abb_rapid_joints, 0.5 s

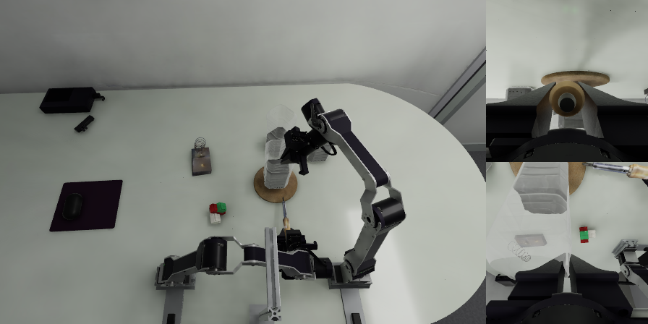R joints 20 103 99 -74 -34 -69, 316 -70 245, -3 59 -81, -100 -5 1, 3. L joints -90 125 81 -47 -52 -91, 141 -95 62, 79 1 -61, -1 100 0, 24. Camera -127 41 989, 51 2 -86, 0 -100 -2
T_ROB_R: MoveAbsJ [19.7,103.4,99.3,-73.7,-34.1,-68.8], vmax, fine, tool0;
T_ROB_R: g_MoveTo 2.6;
T_ROB_L: MoveAbsJ [-90.1,125.5,81.3,-46.6,-52.3,-90.6], vmax, fine, tool0;
T_ROB_L: g_MoveTo 24.5;

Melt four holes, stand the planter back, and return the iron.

T_ROB_R: MoveAbsJ [23.1,97.1,91.5,-61.9,-28.8,-49.8], vmax, fine, tool0;
T_ROB_R: g_MoveTo 0.0;
T_ROB_L: g_MoveTo 0.0;
